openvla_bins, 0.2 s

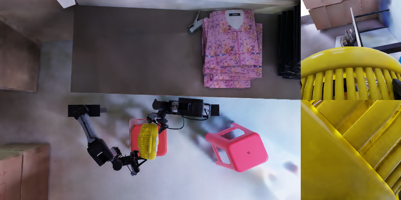R 27 186 1458, -43 86 28, -67 -51 54, 98. L -40 375 1442, 98 -20 4, -7 -16 99, 98. Camera 1487, 3 -4 -100

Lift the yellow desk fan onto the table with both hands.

124 118 106 128 128 135 255 119 117 106 127 129 129 255
